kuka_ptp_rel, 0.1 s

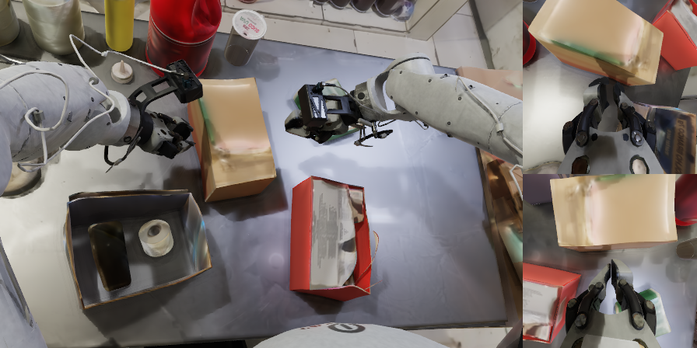R joints -157 73 111 -62 -21 -46 -31, 503 -105 109, -4 68 -73, 100 8 3, 0. L joints 155 66 -113 -82 -18 -35 10, 466 102 108, 12 -72 -68, -86 -42 29, 8. Camera 139 210 857, 32 -30 -90, -7 -95 29

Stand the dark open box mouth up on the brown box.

R: PTP_REL {A1 3.63, A2 -2.49, A3 -2.97, A4 -5.04, A5 -1.81, A6 1.68, A7 -1.88}
L: PTP_REL {A1 -4.73, A2 -0.85, A3 2.06, A4 -3.11, A5 1.29, A6 -1.36, A7 -3.13}
L: GRIP(17.1)
